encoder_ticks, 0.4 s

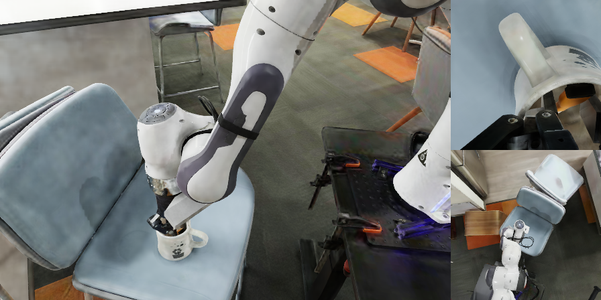R joints 7 49 2 -107 4 153 47, 592 109 87, -6 6 -100, 68 73 0, 25. Camera 467 521 750, 3 -74 -68, -100 -9 4
2128,2606,2075,836,2089,3788,2585,25

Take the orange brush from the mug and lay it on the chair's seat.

2129,2610,2074,838,2089,3792,2586,24
